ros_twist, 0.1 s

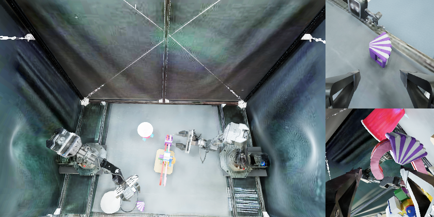R 114 -65 117, 19 98 -4, -68 10 -72, 60. L -213 163 62, -55 -43 -72, -63 78 2, 60. Camera -219 16 1240, 44 -1 -90, 1 -100 1

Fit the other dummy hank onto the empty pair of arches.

right_twist: {linear: {x: 0.000, y: 0.000, z: 0.000}, angular: {x: 0.00, y: 0.00, z: 0.00}}
right_gripper: {position: 0.061}
left_twist: {linear: {x: -0.016, y: -0.016, z: -0.019}, angular: {x: -0.03, y: -0.09, z: -0.01}}
left_gripper: {position: 0.061}
